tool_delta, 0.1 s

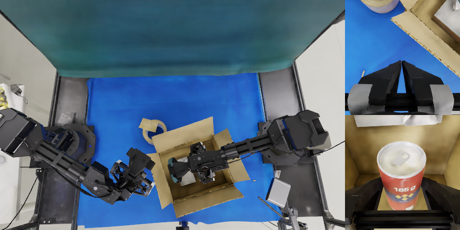R 134 917 55, 29 96 6, -28 3 96, 51. L -120 834 23, 21 91 35, 85 1 -53, 0. Camera 1006, 0 96 27, 100 0 0

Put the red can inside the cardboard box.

R505498523498500499459 L499501501501500501500
